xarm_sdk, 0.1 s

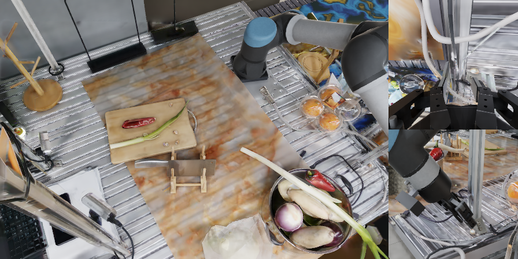R 567 402 74, -60 -7 -80, 29 -95 -14, 39. Camera 787 -430 1036, -45 11 -89, 17 98 4
arm.set_servo_cartesian([567.4, 402.2, 74.2, -170.3, 35.9, 22.6])
arm.set_gripper_position(393)

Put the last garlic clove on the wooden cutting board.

arm.set_servo_cartesian([565.3, 406.9, 70.0, -170.2, 36.2, 23.0])
arm.set_gripper_position(394)
